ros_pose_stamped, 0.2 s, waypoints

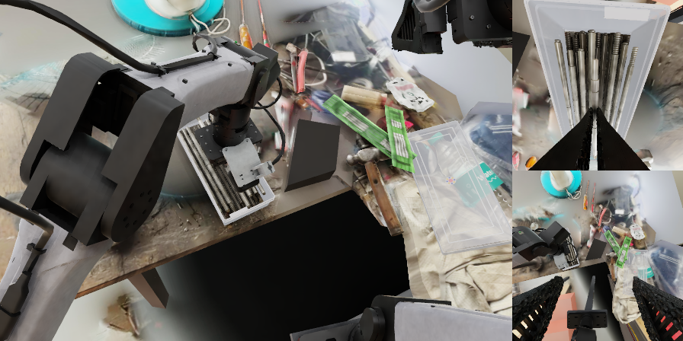R 276 -284 425, 48 -2 -88, -3 -100 1, 94. L 361 -90 63, 0 2 -100, -32 95 2, 7. Camera 27 -1 663, 44 -21 -87, -21 -97 13
right_pose: {position: {x: 0.2759, y: -0.2837, z: 0.4254}, orientation: {x: 0.968, y: -0.013, z: 0.249, w: 0.009}}
right_gripper: {position: 0.0940}
left_pose: {position: {x: 0.3611, y: -0.0897, z: 0.0626}, orientation: {x: 0.162, y: -0.987, z: -0.008, w: 0.000}}
left_gripper: {position: 0.0072}

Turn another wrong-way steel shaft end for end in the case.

right_pose: {position: {x: 0.2758, y: -0.2837, z: 0.4254}, orientation: {x: 0.968, y: -0.013, z: 0.249, w: 0.009}}
left_pose: {position: {x: 0.3851, y: -0.0809, z: 0.0988}, orientation: {x: 0.245, y: -0.970, z: -0.006, w: 0.000}}
left_gripper: {position: 0.0000}
